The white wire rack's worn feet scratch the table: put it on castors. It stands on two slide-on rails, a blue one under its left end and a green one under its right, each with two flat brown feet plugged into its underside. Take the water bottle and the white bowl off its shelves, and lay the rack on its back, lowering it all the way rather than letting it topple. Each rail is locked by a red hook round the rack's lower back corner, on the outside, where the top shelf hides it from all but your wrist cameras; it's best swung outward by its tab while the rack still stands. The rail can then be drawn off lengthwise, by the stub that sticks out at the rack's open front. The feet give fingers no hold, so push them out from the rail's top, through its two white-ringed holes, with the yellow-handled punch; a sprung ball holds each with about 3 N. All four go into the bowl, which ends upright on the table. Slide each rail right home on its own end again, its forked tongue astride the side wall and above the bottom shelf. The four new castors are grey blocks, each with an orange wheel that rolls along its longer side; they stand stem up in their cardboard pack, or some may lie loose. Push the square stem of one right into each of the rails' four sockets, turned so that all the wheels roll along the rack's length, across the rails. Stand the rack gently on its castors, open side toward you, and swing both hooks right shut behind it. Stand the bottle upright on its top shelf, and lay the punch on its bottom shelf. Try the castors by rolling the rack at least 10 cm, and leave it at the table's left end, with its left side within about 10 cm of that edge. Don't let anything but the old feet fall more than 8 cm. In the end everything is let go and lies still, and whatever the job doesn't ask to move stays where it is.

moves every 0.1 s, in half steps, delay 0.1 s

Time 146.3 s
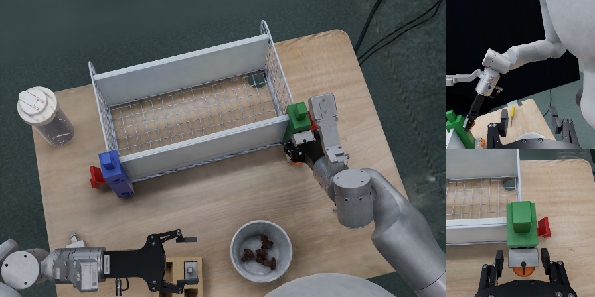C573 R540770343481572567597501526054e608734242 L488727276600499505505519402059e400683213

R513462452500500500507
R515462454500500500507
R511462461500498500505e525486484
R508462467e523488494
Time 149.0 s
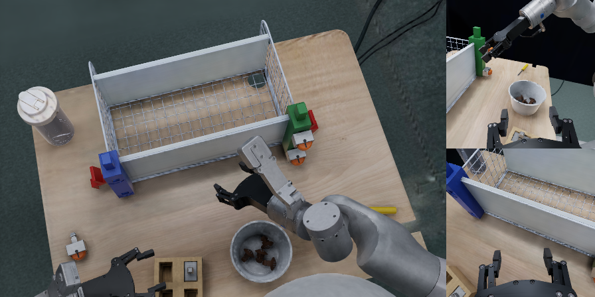C573 R499759317440563549568509572060e611730253 L469758276592514537539481410059e401685208

R410544392509432496500e495476582
R444558394508436489500e496472577
R473568402506442487500e496470568
R497568416505450485500e497470558
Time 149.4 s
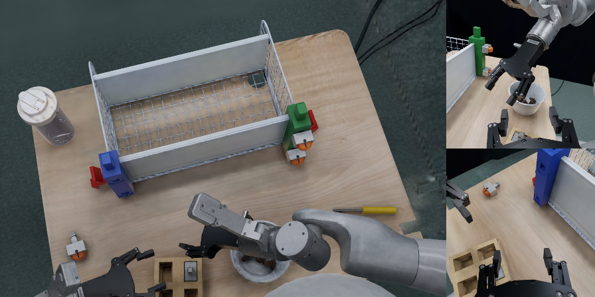C573 R482770292426564518527504596060e610726268 L469758276592514537539481410059e401685208

R516564436505458485500e499472549
R520548457504468489500e499478536
R516532479503482492500e500486522
R507512497503494496500e498494510
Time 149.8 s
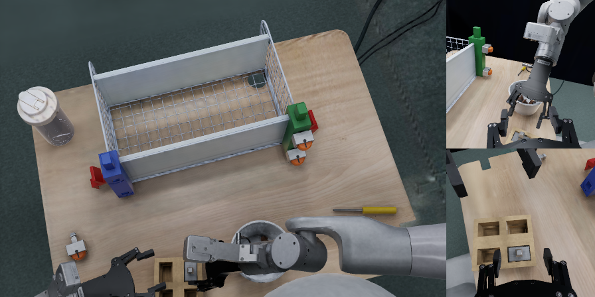C573 R484781279429571500500500600060e610721277 L469758276592514537539481410059e401685208

R502502502
hold
hold
hold
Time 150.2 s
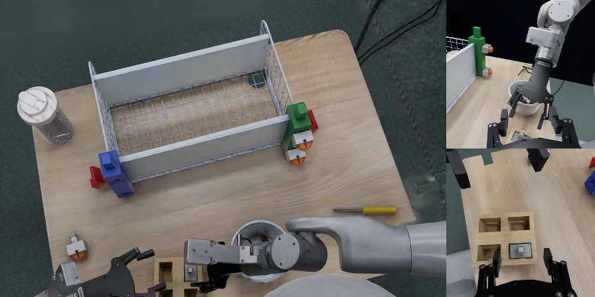C573 R485782279430571499499500600060e610721278 L469758276592514537539481410059e401685208

R494512501500498502473
R490522500500498502473
R488528498500500500482
R485526495
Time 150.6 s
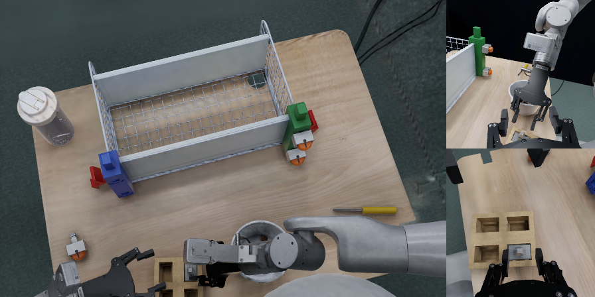C573 R484785279430571499498500600036e609721278 L469758276592514537539481410059e401685208

R485528495
R486528497
R487528496
R489520496
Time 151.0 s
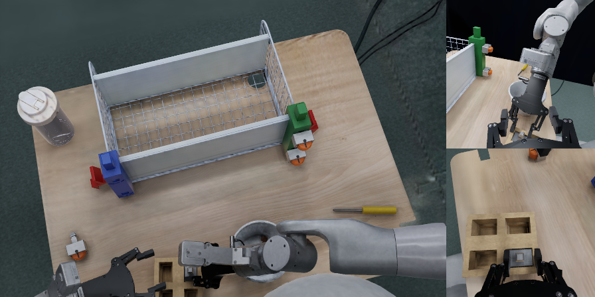C573 R481790279430571499498499600034e606723277 L469758276592514537539481410059e401685208

R493510495498498502467
R496502497498498502467
R500502500500500500479
R500500500500500500489
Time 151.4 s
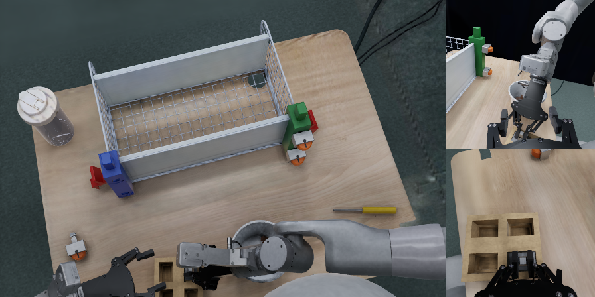C573 R480792278429571498497500600012e605724277 L469758276592514537539481410059e401685208

R500500500500500500489
R498500500500500500489
R498472500
R500442500
R497424504
R497426504
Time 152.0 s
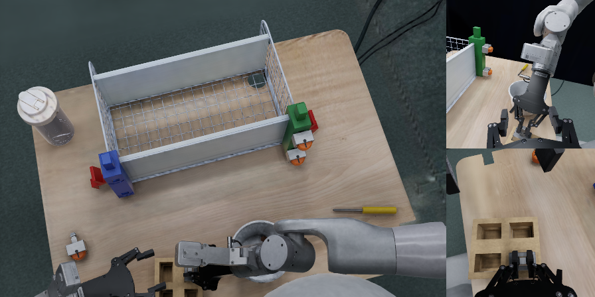C573 R480785278430571497497501600012e606723278 L469758276592514537539481410059e401685208

R497454504
R497482504
hold
hold
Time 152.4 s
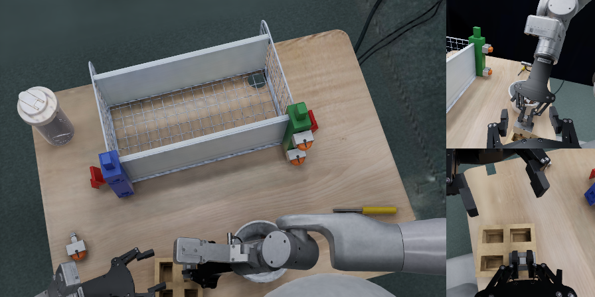C573 R480778278429571498497500600012e607722279 L469758276592514537539481410059e401685208

hold
R498500498498500502490e500500500
R496502489489496506490e504498503
R494502479480492511490e506494503
R494500479473492515490e509492506
R494490479465490522490e511490506
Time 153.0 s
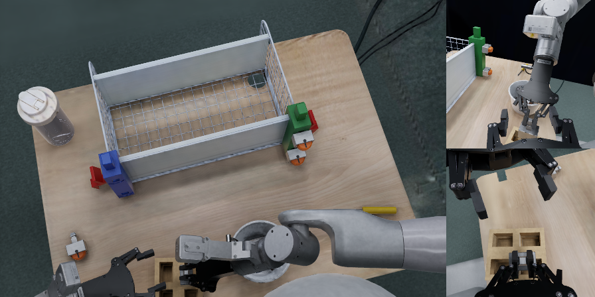C573 R479777275426567490494508599012e607721279 L469758276592514537539481410059e401685208

R500482488465490526490e513488506
R508470501466490530490e515486507
R516460513469490535490e515486507
R526454527475492538490e515486505
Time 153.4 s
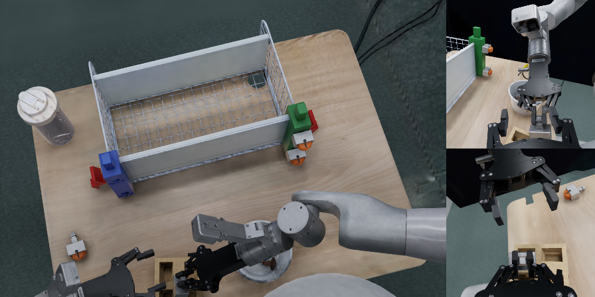C573 R478770271415540466479534592012e610719280 L469758276592514537539481410059e401685208

R536450537481494537490e515486505
R543452542487496536490e513486504
R545458543494496533490e511488504
R544470537499496526490e509490504
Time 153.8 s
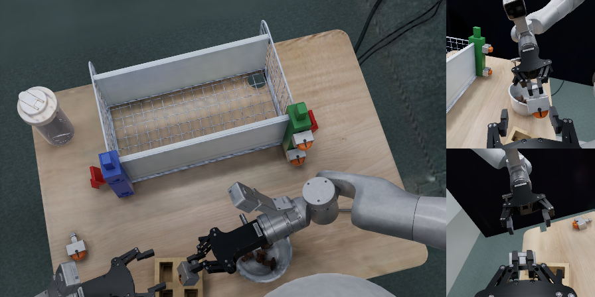C573 R485758278410509458464537586012e613716281 L469758276592514537539481410059e401685208

R535478529503498519490e508492503
R523490518502500511490e506494501
R511498508e502498500
R504502503
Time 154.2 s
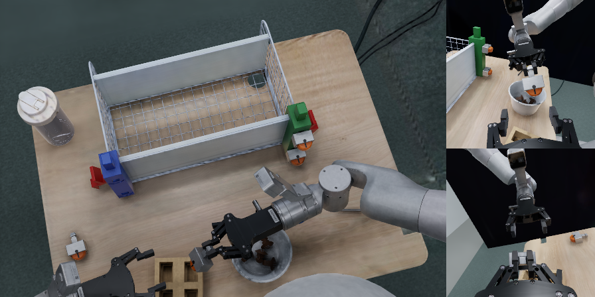C573 R491753283410499457459532585012e614715282 L469758276592514537539481410059e401685208

hold
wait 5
L526502501496496489500e502514509
L571506501489488472500e510542522
L582508495485488469500e514548525
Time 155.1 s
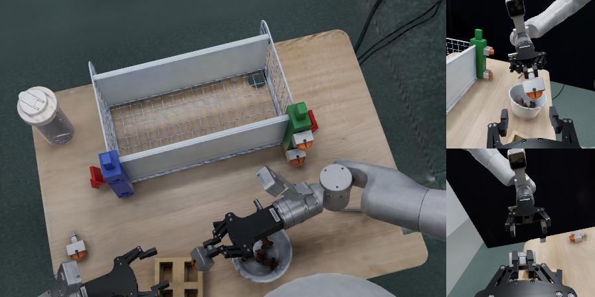C573 R491754283410499457459532585012e614715282 L473758277591509540541477412059e401687209

L548506491491496482500e508526514
L511504496
hold
hold
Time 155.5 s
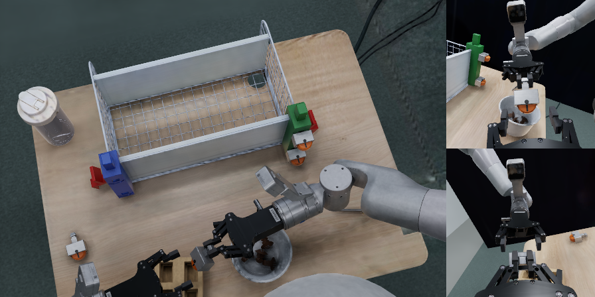C573 R491754283410499457459532585012e614715282 L481759276590501543541468415059e403692212

hold
L517502507
L528502513
L532502514500500500500
L519502508
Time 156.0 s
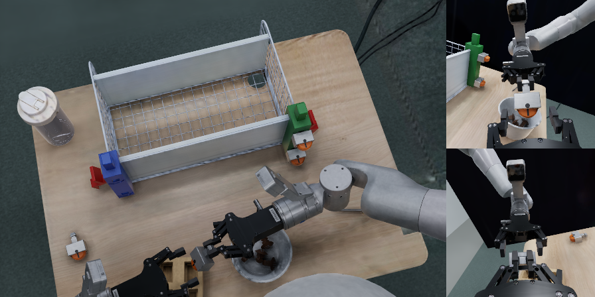C573 R491754283410499457459532585012e614715282 L484760278590501543541468415059e403693213

L515500505
L515500507
L517500507
L515500507
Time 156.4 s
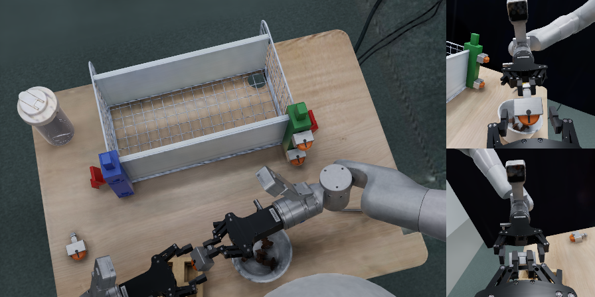C573 R491754283410499457459532585012e614715282 L488760279590502544542468415059e404695214

L511500506
L511498506
L511500506
L511500504
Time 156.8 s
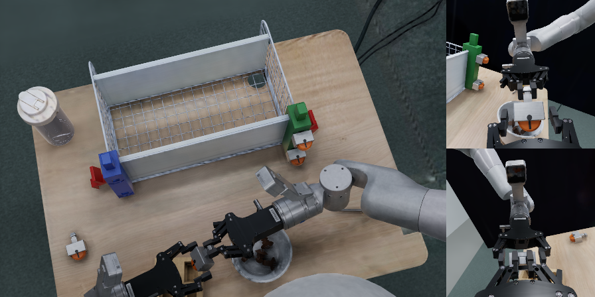C573 R491754283410499457459532585012e614715282 L490760280590502543542468415059e404695215

L508500503
L504498503500498500460
L502500500502498500460
L500500498502500500460
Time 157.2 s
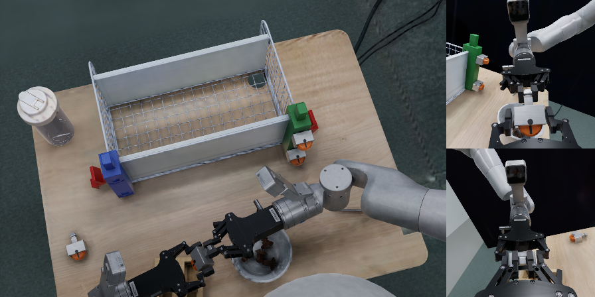C573 R491754283410499457459532585012e614715282 L491760281590501544542468415044e404696216

L500500500500502500461
L500500500500502502460
L500500500500500502460
hold
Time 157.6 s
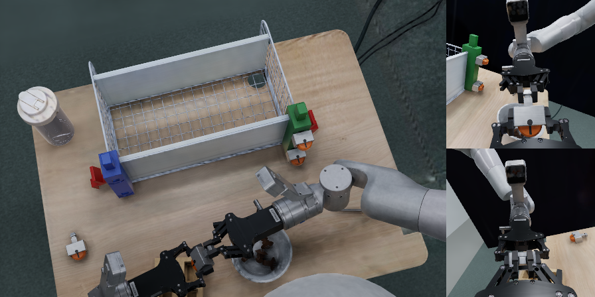C573 R491754283410498457459532585012e614715282 L491760281590501544542468415040e404696216

hold
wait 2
R500500500500500500522
R500500500500500500522
R500500500500500500518
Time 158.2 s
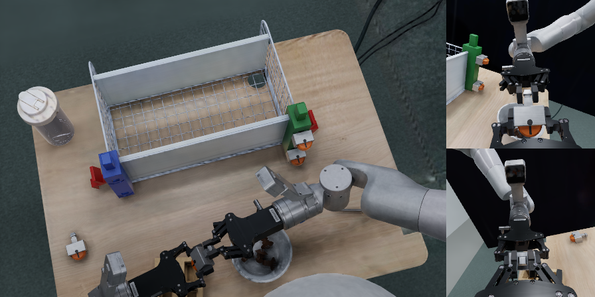C573 R491754283410498457459532585022e614715282 L491760281590502544542468415040e404696215

R500500500500500500505
hold
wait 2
R515486509
R527472517
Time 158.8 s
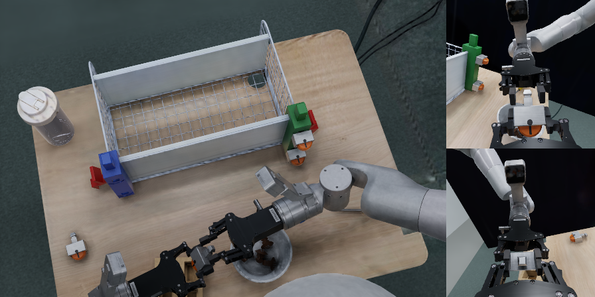C573 R492753283410498457459532585033e615714282 L491760281590502544542468415040e404696215

R536454525500500500527
R538440525500500500527
R525462517502500498518
R511490506
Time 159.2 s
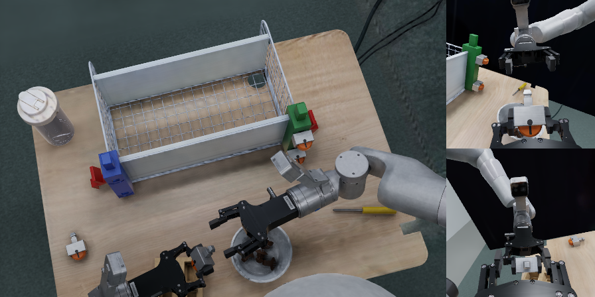C573 R498744287410498457459532585058e620709282 L491760281590502544542468415040e404696215

hold
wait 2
L503502505e502504500
L512508514496496499490e504510501
L523512529492492501490e510520502
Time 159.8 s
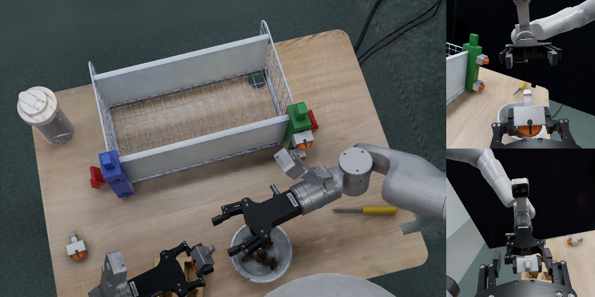C573 R498743288410499457459532585060e621708282 L491760282589502545543468416040e405697215

L535518541489488502490e514530499
L543520553489484502490e519540497
L546524559487480504490e525548494
L543528567485474505490e530552489
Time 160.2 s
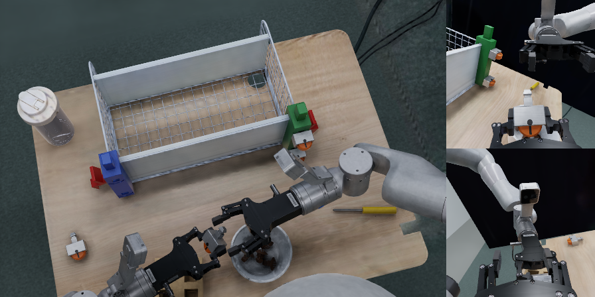C573 R498743288410499457459532585060e621708282 L498765292584510553553463423040e408703215

L534532571482470507490e536556482
L522536571480466511490e541558475
L500538569481462515490e545556468
L476542563480458519490e550554462
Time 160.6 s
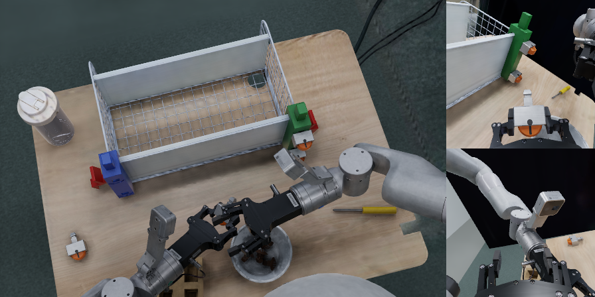C573 R498743288410499457459532585060e621708282 L502774307568525569572460444040e415713211

L449548554478454520490e553550455
L424550537478452522490e556544451
L401552518475450526490e554536447
L387552497475452526490e554530447
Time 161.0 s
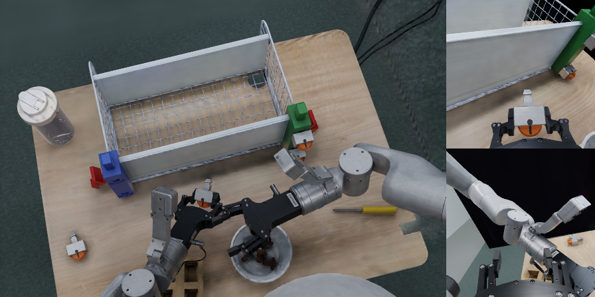C573 R498743288410499457459532585060e621708282 L488785317535548581593469478040e425722202

L378546478475454526490e553524447
L377544461475458526490e548516450
L387536453477462524490e542512457
L403528450480468521490e537508464
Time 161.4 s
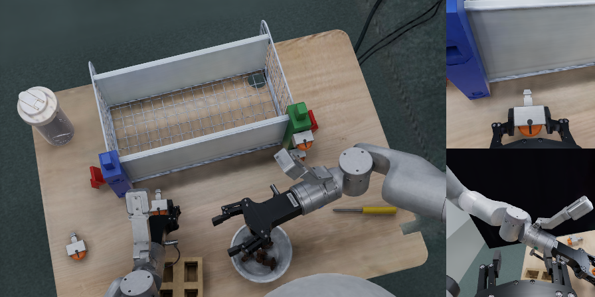C573 R498743288410499457459532585060e621708282 L462795312497565576599489513040e435727193

L431518457485478514490e527504472
L460510472491488506490e515502482
L486504487495496503490e507500493
hold
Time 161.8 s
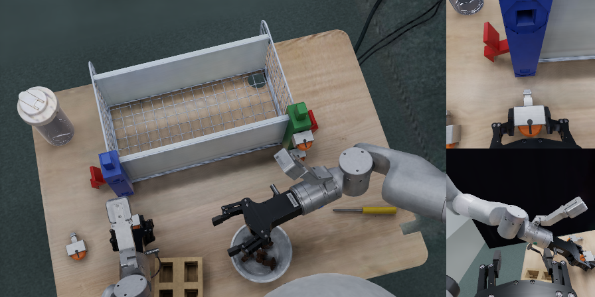C573 R498743288410499457459532585060e621708282 L449798305481571568597500526040e439728188

hold
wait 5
L496510520502498498508
L491518539504496499500
L494510531
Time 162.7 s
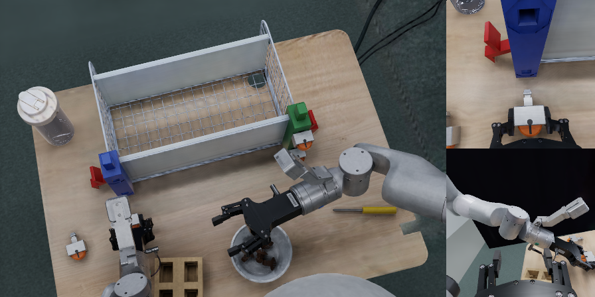C573 R498743288410499457459532585060e621708282 L448799307480571568596500528040e440729189

L496502524
L496500524
L493498529
L495498528
